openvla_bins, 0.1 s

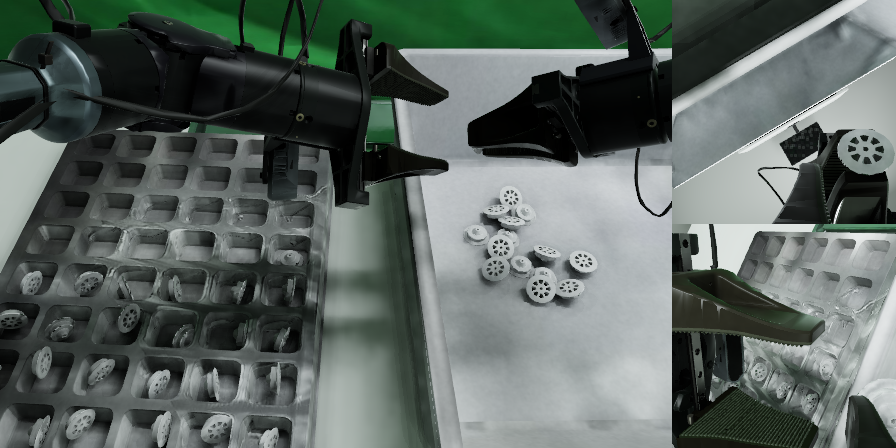R 128 -73 501, -79 10 60, 61 17 78, 20. L 76 -76 494, 89 11 43, 3 -98 19, 54. Camera 509, 1 -66 -75

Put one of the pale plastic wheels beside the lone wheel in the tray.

128 128 128 128 128 128 13 128 128 128 128 128 128 139
